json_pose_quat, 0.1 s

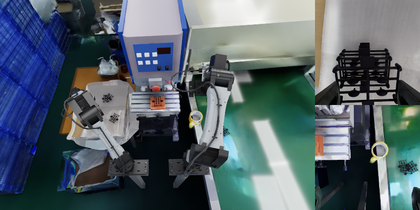R 273 -206 477, 46 0 -89, -1 -100 0, 98. L 345 426 133, 10 2 -99, 17 -98 0, 61. Camera -180 -4 1106, 52 1 -85, -1 -100 -1
{"right": {"position": [0.273, -0.206, 0.477], "rotation": [0.000, 0.972, -0.005, 0.234], "gripper": 0.098}, "left": {"position": [0.345, 0.426, 0.133], "rotation": [0.007, -0.995, -0.087, -0.052], "gripper": 0.061}}

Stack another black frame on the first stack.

{"left": {"position": [0.346, 0.430, 0.125], "rotation": [-0.004, -0.994, -0.084, -0.064], "gripper": 0.051}}
